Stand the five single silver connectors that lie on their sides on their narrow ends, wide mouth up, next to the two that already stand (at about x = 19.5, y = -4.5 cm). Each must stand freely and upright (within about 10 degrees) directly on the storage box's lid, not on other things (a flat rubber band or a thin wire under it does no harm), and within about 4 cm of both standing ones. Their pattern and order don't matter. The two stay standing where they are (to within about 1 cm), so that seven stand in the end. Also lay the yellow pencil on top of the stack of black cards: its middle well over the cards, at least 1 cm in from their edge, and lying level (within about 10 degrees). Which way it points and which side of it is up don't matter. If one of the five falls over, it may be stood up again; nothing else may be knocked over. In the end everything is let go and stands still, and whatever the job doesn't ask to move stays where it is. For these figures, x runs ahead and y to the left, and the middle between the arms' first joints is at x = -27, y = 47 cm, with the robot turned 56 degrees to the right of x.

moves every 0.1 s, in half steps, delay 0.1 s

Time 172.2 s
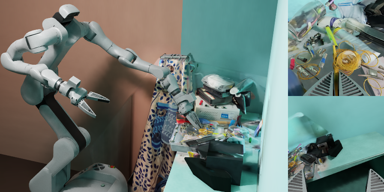C520 R452655625587538469457528414119e318611711 L589712687554574461442500419008e482612767

hold
hold
hold
hold
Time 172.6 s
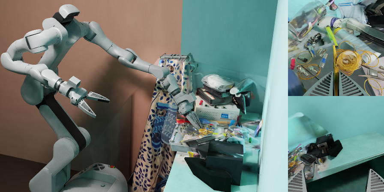C520 R452655625587538469457528414119e318611711 L589711687555574461442500419008e482612767

L500500500500500500514
L498500499500500500508
hold
L497502496
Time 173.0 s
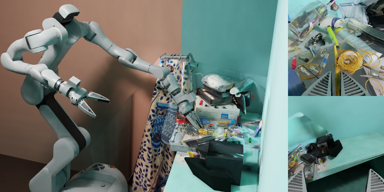C520 R452655625587538469457528414119e318611711 L589711687555574462442501418016e482612767

hold
hold
hold
L499502497
L497504496
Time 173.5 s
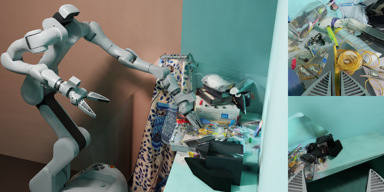C520 R452655625587538469457528414119e318611711 L589711687555574462442500418016e482612767

L497506496
L496506498
L496504498
L496504498
